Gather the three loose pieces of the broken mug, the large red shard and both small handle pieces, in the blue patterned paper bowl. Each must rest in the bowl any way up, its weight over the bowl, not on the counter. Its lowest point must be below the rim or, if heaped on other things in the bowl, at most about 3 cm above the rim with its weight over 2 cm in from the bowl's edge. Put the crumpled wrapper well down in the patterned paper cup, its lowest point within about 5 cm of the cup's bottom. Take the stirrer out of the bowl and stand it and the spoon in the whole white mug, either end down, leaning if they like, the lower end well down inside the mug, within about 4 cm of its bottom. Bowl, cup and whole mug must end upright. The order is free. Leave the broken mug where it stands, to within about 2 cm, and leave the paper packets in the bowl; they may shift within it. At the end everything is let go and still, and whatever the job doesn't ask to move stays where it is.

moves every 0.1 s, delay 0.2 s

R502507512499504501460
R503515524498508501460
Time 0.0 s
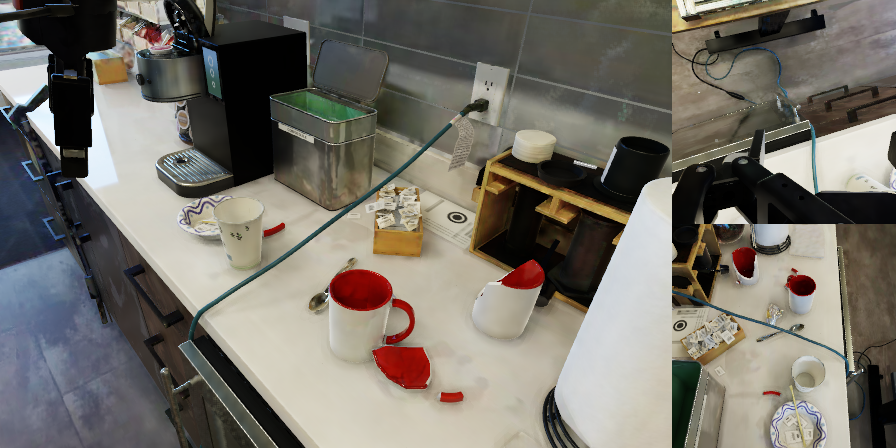C534 R433553358475597500459489591089e343489308

R506527544496515502460
R508537561494520502460
R510544571493524503460
R511547575492526504464
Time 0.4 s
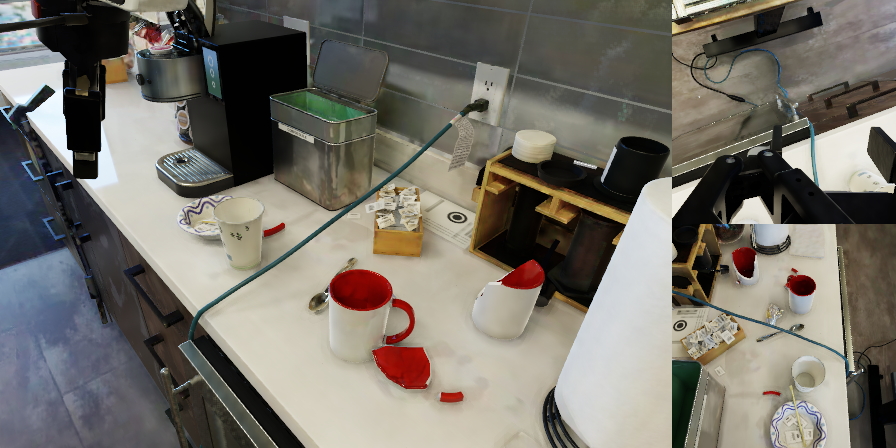C534 R434556364474597500467491594060e346488310

R512547576492526504474
R513545576492527504484
R515542577492527503494
R515541577492527503500
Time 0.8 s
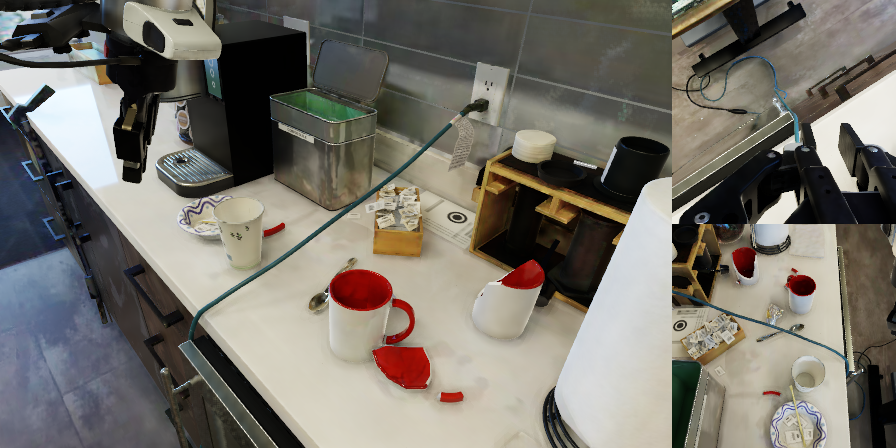C534 R435571385471596498490499599022e356485321

R515541578492526504500
R515542579491526504500
R517543579491527504500
R518544580491527504500
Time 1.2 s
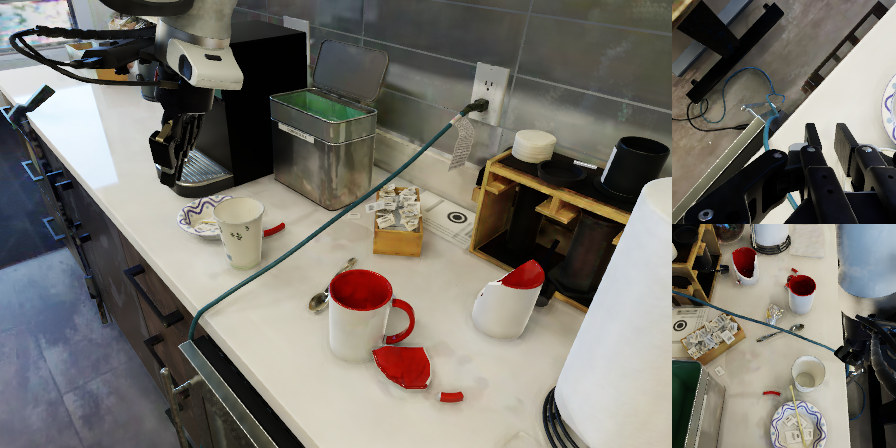C534 R438584406469595498515507599019e371486333

R521546578491527504500
R525548577491527504500
R528552565492524504500
R530555553494521504500
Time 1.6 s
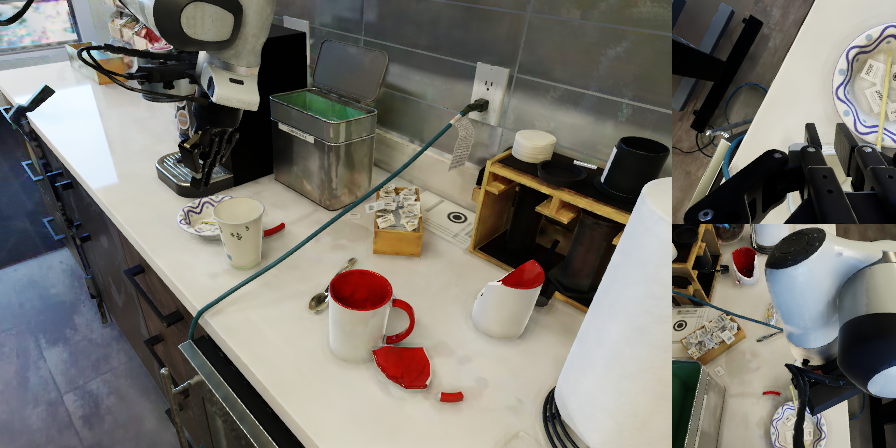C534 R442597426466594497539517590019e386493347

R518550535496515503500
R505543520498509502500
R499525512500505501500
R497509508501504500500
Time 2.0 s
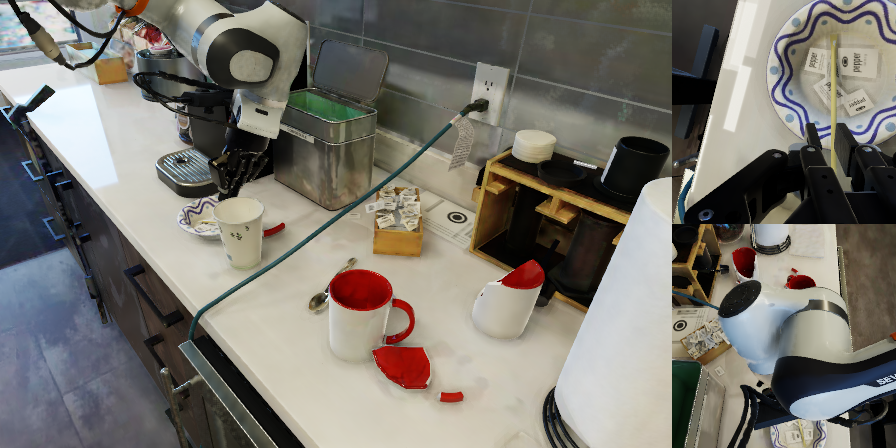C534 R448614439462593497553525581019e398503359

R498499507501503500500
R499495505501503500500
R499496504
R498496504
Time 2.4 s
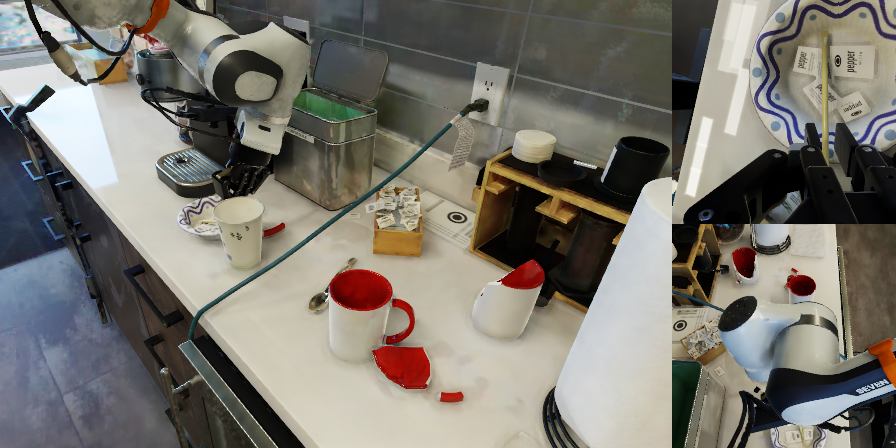C534 R448619440462592497554525580019e401506362

R498497502
R499497501
R499498500
hold
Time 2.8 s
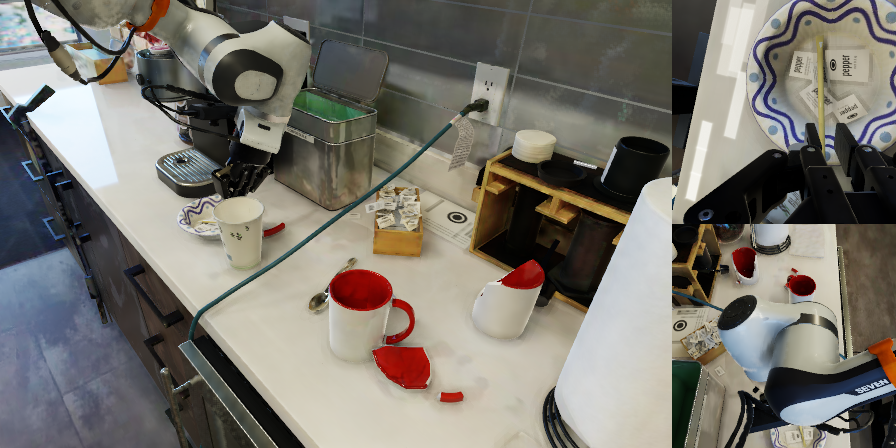C534 R448618442461592498556525579019e401506362

hold
hold
hold
R499501498
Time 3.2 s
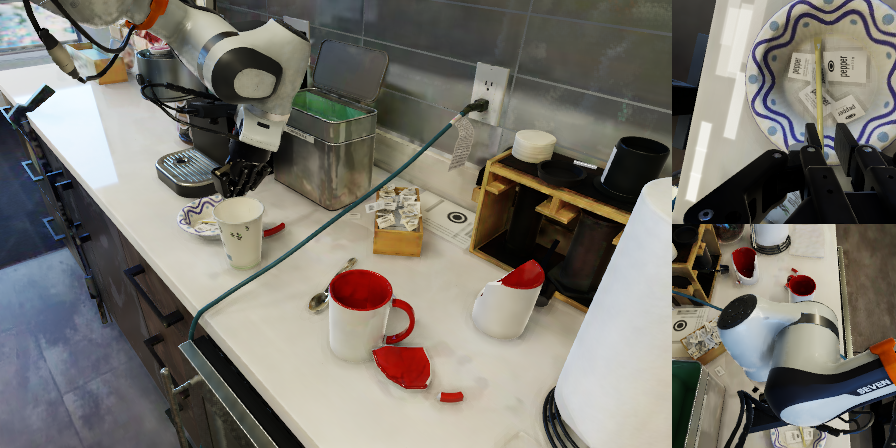C534 R448618442462592498556525579019e400506362

R499501498
hold
hold
hold
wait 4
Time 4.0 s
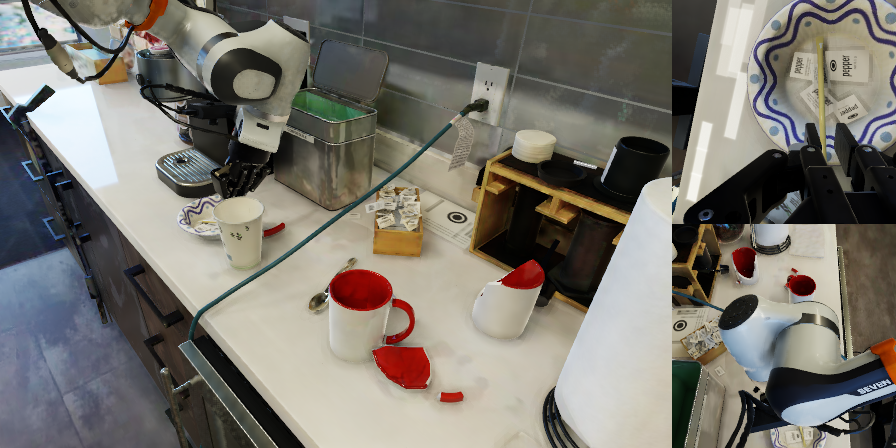C534 R448618441462592498556525579019e400506362

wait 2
R499505501
R497511502
R495517502
R493521503
R492522504
R493522504
R494520504
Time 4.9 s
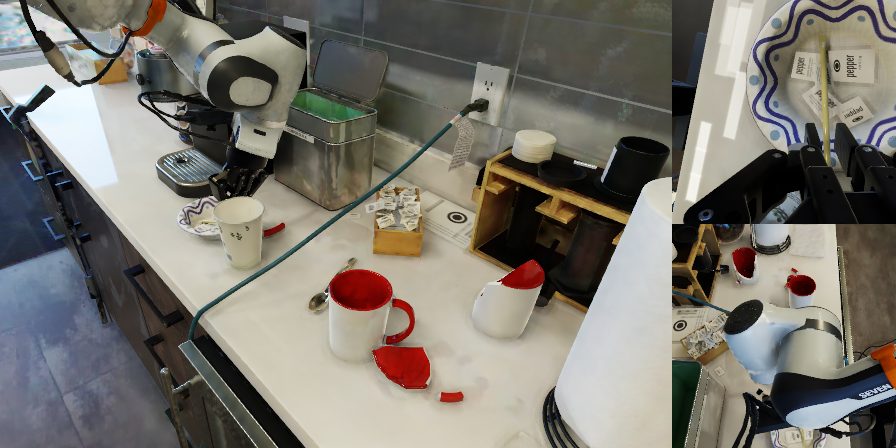C534 R446621441462593498557525578019e400506362

R495518504
R497513505
R498510505
R499507505
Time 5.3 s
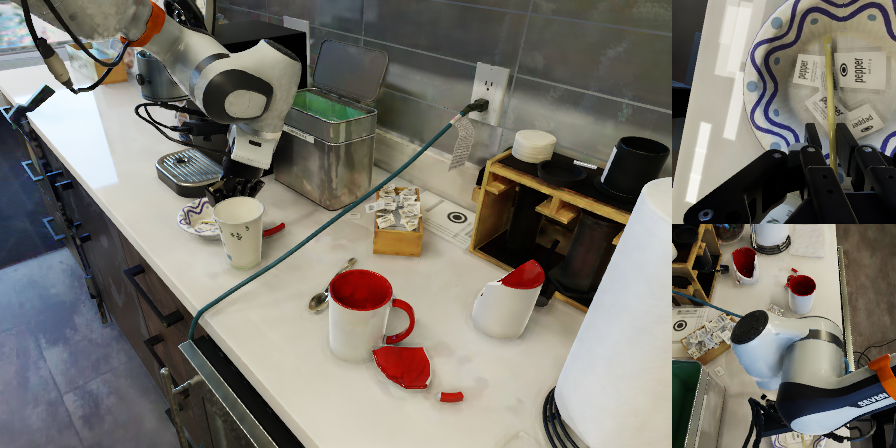C534 R444626440462593498557525578019e400506363

R500506505
R500505505500499501481
R500505505500499501481
R501505505500499501485
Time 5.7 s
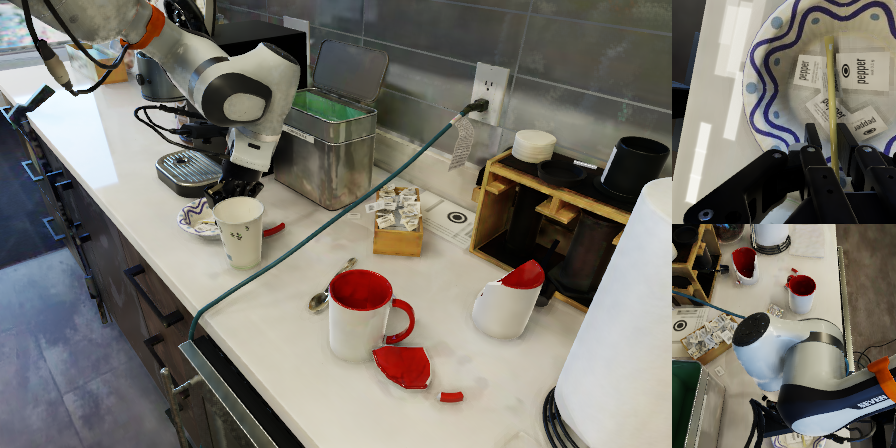C534 R444627440462593498557525578017e400506363

R501504505501499501495
R501503505
R501503504
R501503502
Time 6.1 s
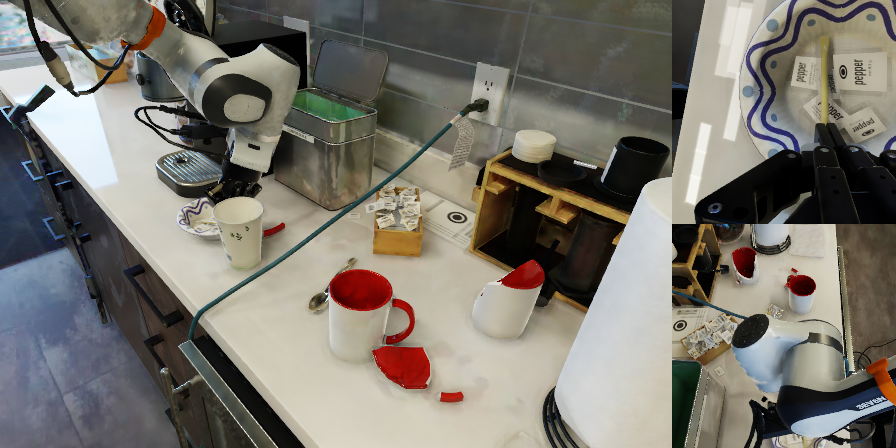C534 R444627441462592498557525578004e400507363

R500503501
R500503500
R499503499
R499503499
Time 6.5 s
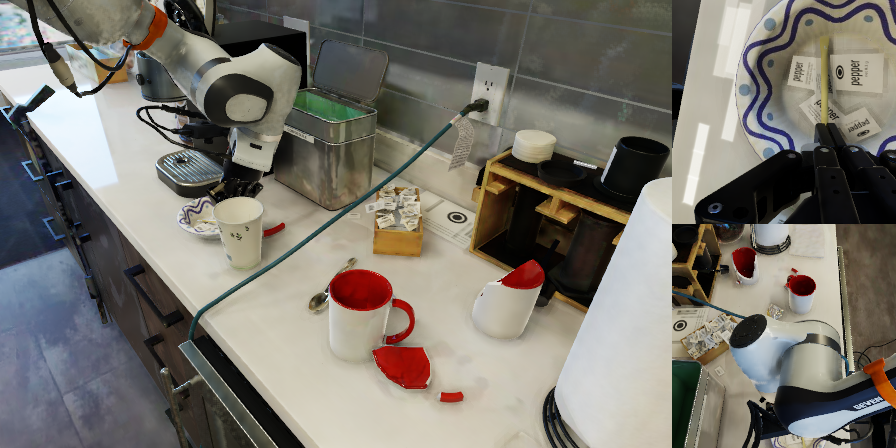C534 R444627442462592499557524579004e401507364

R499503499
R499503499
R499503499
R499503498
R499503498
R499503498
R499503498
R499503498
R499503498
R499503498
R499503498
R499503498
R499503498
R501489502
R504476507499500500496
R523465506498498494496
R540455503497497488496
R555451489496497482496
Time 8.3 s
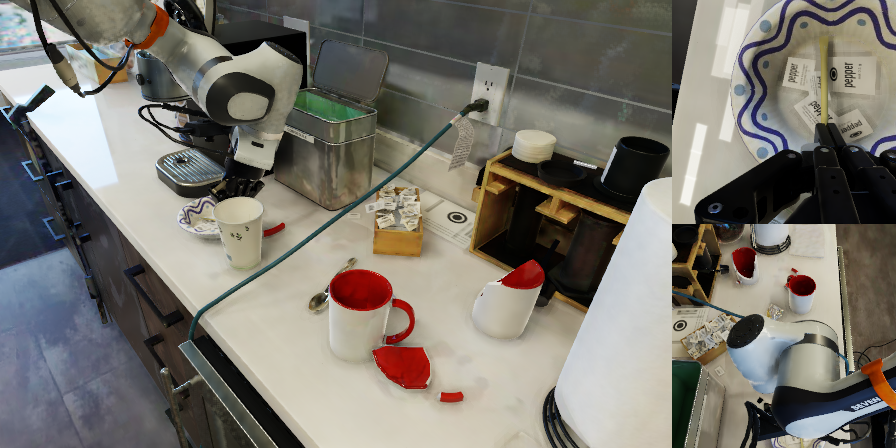C534 R445626444462593499556523579004e401508364

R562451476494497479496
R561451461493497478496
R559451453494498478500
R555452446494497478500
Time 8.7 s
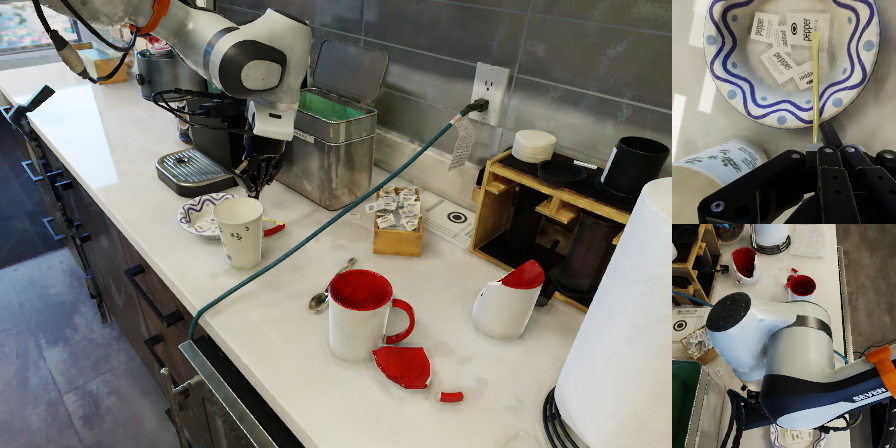C534 R463615443479598497555514582000e400507363

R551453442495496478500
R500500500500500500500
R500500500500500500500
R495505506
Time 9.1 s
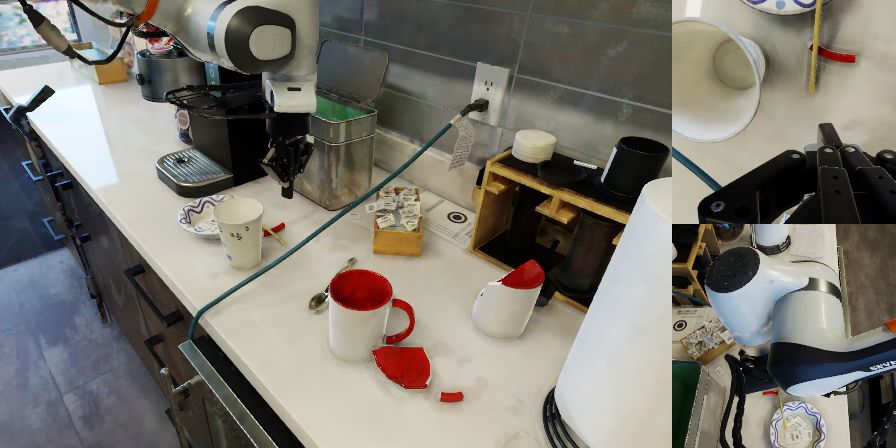C534 R478606433495600493556508583000e399504360

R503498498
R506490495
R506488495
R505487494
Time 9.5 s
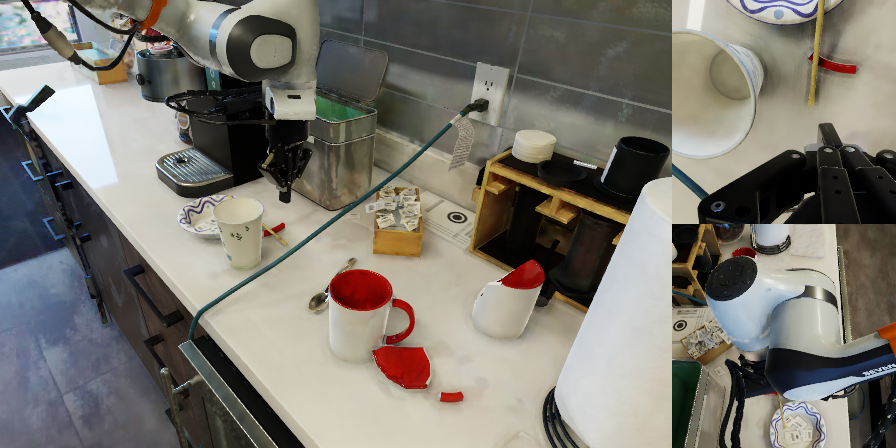C534 R476610435492599494555510583000e399505361

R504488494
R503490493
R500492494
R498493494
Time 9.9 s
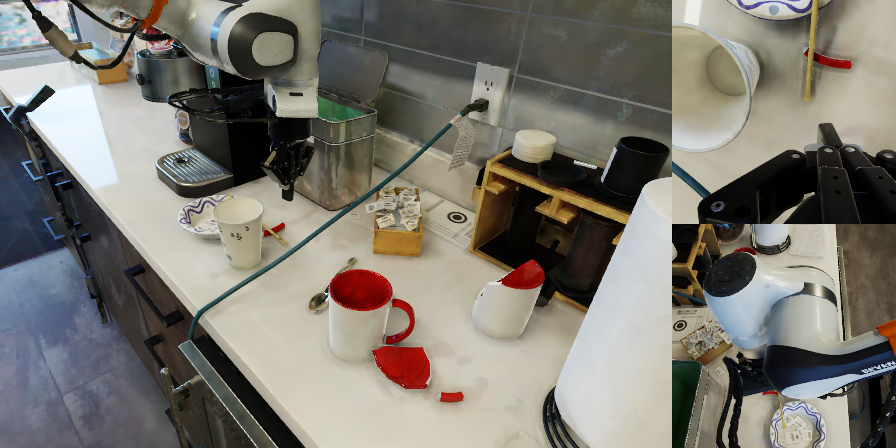C534 R478608436493600494556508583000e399505361

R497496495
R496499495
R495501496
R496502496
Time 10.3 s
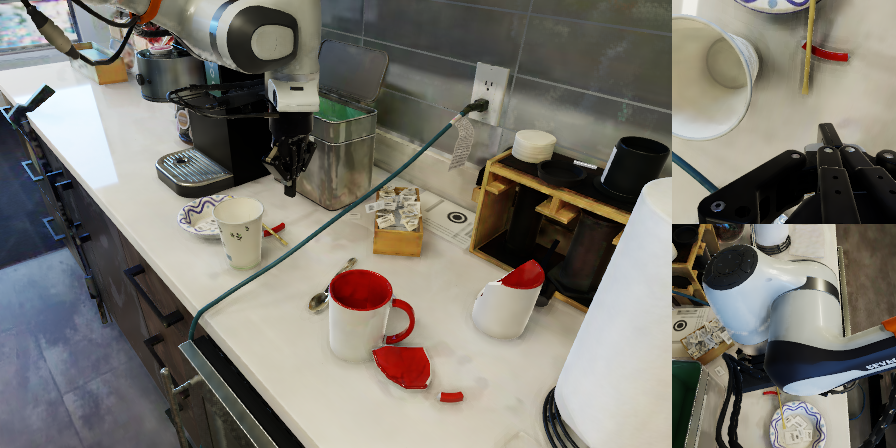C534 R479606435494600494555508583000e399504360

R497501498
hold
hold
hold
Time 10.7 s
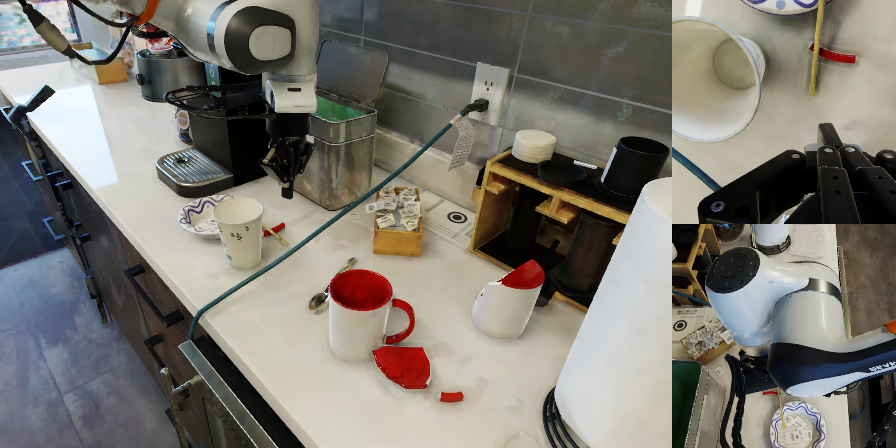C534 R478607434494600493555509583000e398504360

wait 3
R492501508500501498530
R484501516499501496530
R467502528499501493526
R455503537499501490517
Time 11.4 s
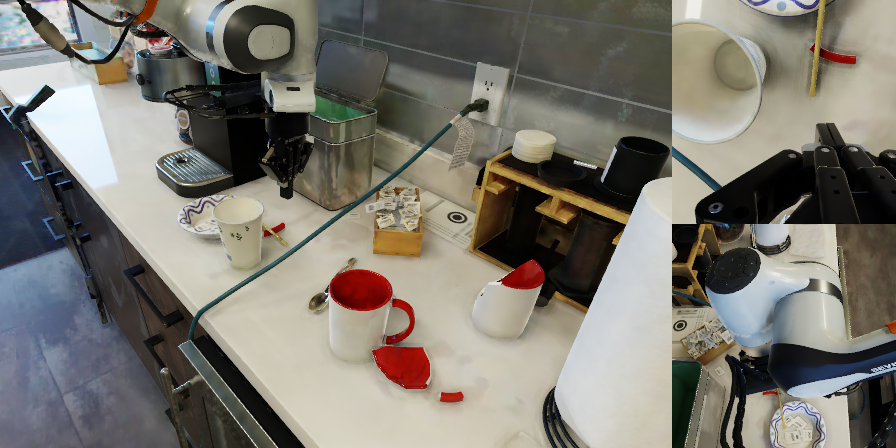C534 R476607435495600492556509583013e397503360

R444504540500502488508
R439505539500502487500
R444501534501502488500
R451497529502501490500
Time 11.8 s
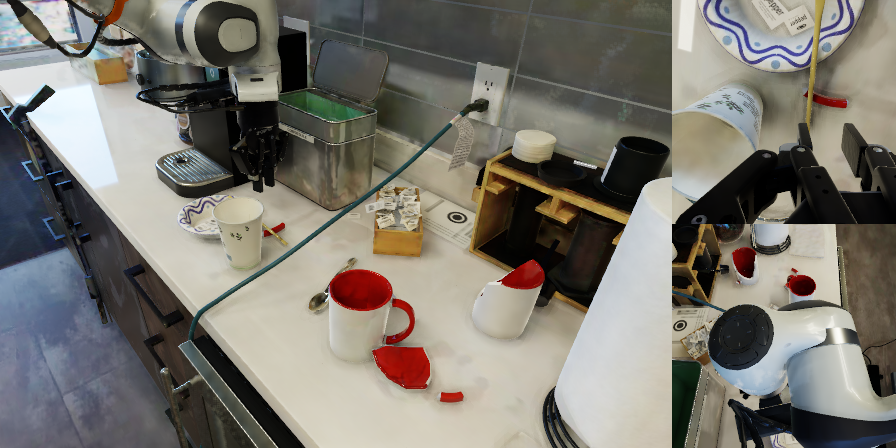C534 R463607444503599489557508582030e392501362

R469507519503501492500
R484519512503501494500
R498528505503501497500
R505531502503501499500
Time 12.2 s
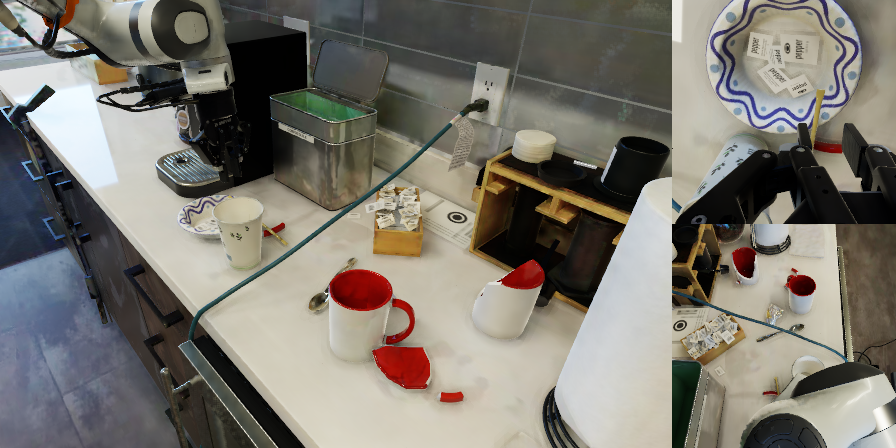C534 R448608452512598488558503581030e385499363

R508524504
R508516506
R507510508503500499500
R506506509503500499500
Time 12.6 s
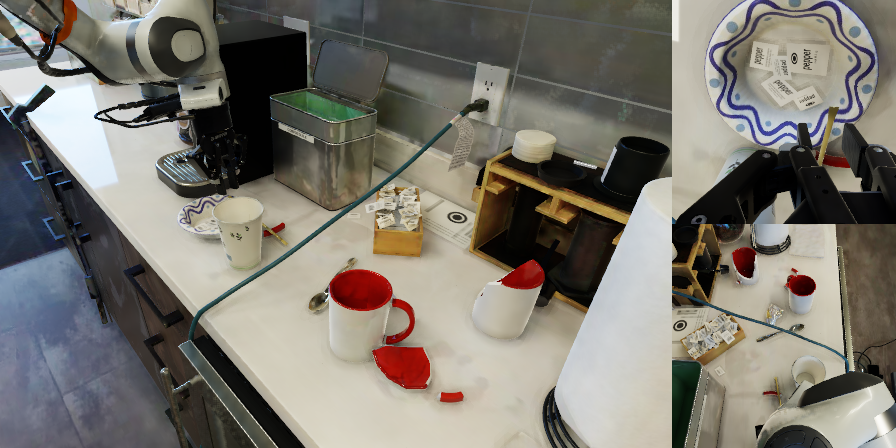C534 R446614451513598487559503581030e385499364

R506505509503500499500
R506505509503500499500
R505505508
R504505505
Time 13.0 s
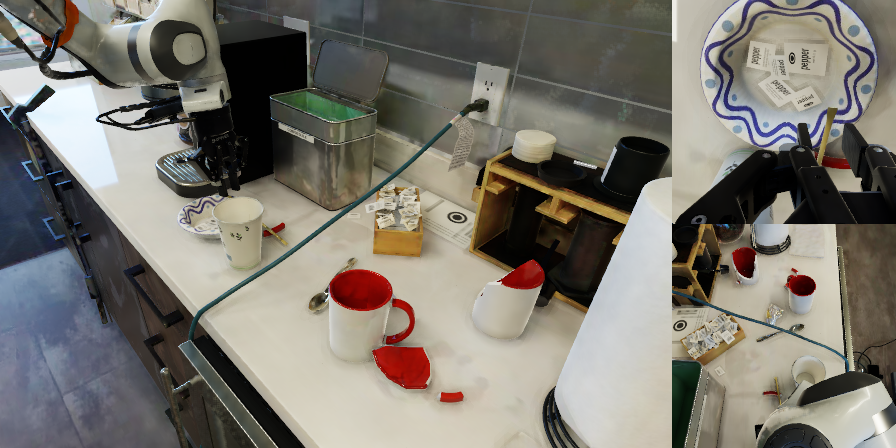C534 R447615451514598488559502581030e385500364

R502503504
R501501503
R500499503
R500498502
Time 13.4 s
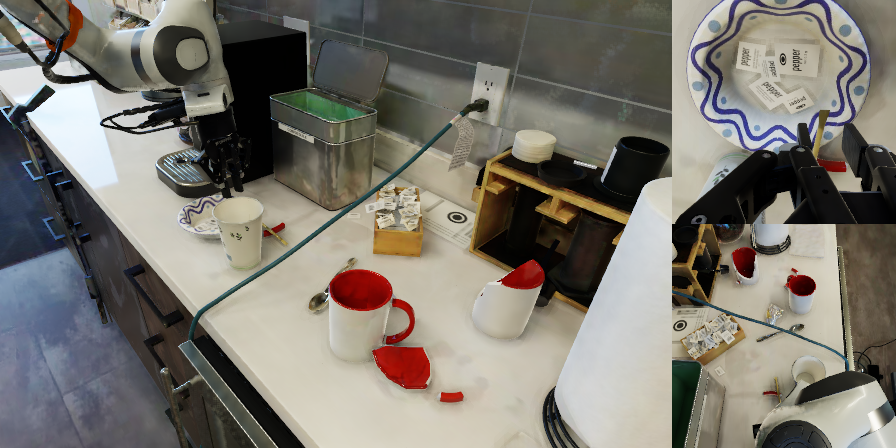C534 R448616452514598490559500581030e386500365

R500498502
hold
hold
hold
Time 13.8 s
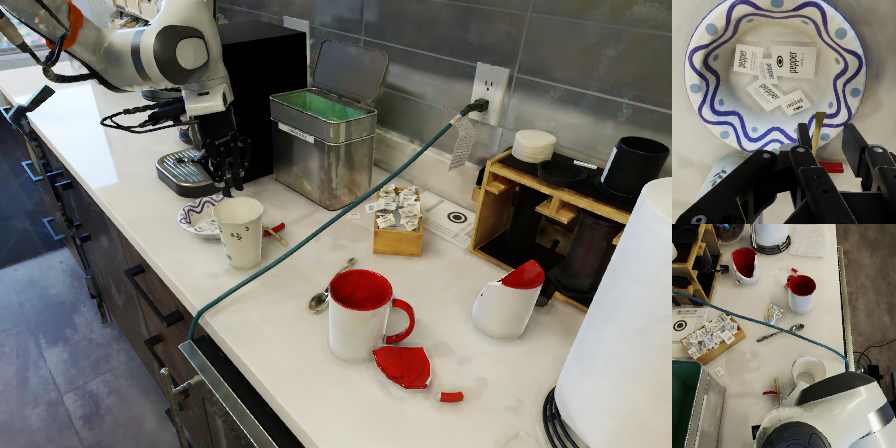C534 R448616453514599490559499581030e386500365

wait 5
R501504497
R502509496
R503514495
R503517495
R503517497
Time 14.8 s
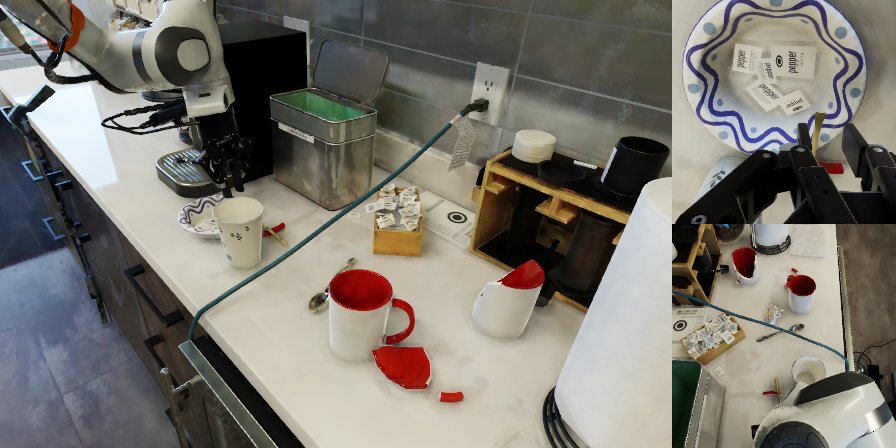C534 R449617453514598489559500581030e387501365

R502516499
R502511500
R502508501
R502504501
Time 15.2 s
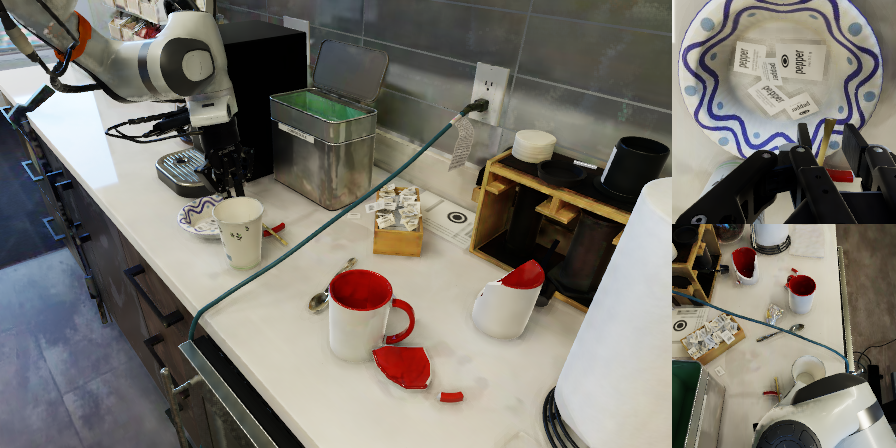C534 R449621451513598488559502581030e388502367

R502503501
R501502501502499499470
R501502501502499499470
R501502501502499499473
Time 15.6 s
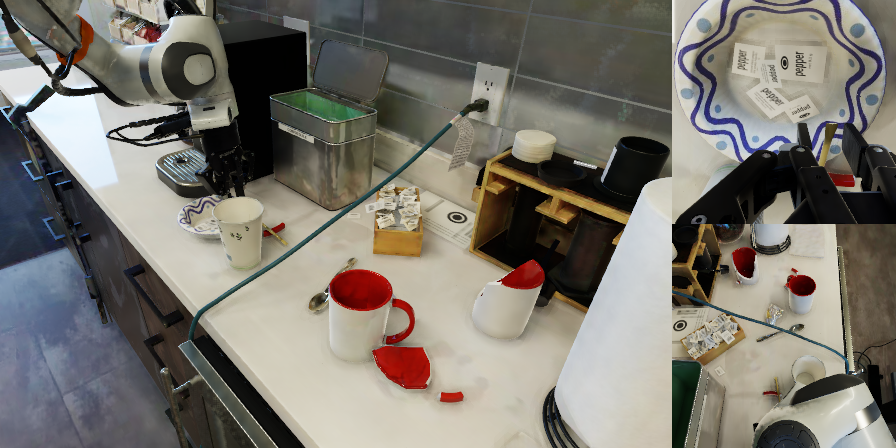C534 R449623451513598488559502581027e388503367

R501502501502499499484
R501502500502499499494
hold
R499501498
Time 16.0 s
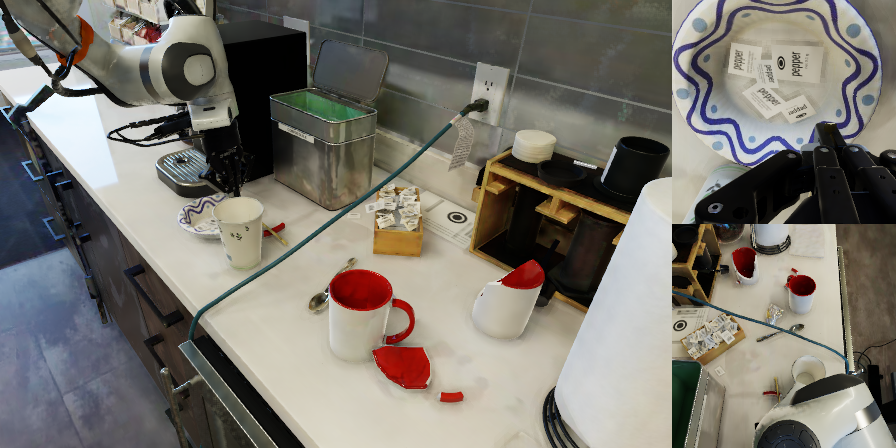C534 R450623452514598489559501581004e388503367

R498500498
R497499498
R497499498
R497499498
